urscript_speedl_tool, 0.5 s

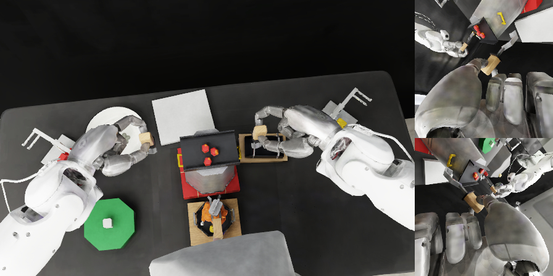R 113 783 277, -79 61 -2, 2 -1 -100, 14, tips -38 -84 194, -37 -106 194, -19 -77 100, 0 -79 94, 19 -84 81. L -132 784 263, 76 61 23, -30 2 95, 15, tips -40 86 193, -39 109 194, -17 76 101, 2 78 95, 21 81 85. Camera 1073, 0 95 32, 100 0 0

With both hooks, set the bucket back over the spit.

speedl(in_tool([0.000, 0.000, 0.000, 0.00, 0.00, 0.00]), a=5) # right
rq_move(255) # right
set_thumb([0.000, 0.000, 0.000]) # right
set_index([0.000, 0.000, 0.000]) # right
set_middle([0.000, 0.000, 0.000]) # right
set_ring([0.000, 0.000, 0.000]) # right
set_little([0.000, 0.000, 0.000]) # right
speedl(in_tool([0.179, 0.190, -0.160, -0.56, -0.08, -0.39]), a=5) # left
rq_move(255) # left
set_thumb([0.000, 0.000, 0.000]) # left
set_index([0.000, 0.000, 0.000]) # left
set_middle([0.000, 0.000, 0.000]) # left
set_ring([0.000, 0.000, 0.000]) # left
set_little([0.000, 0.000, 0.000]) # left
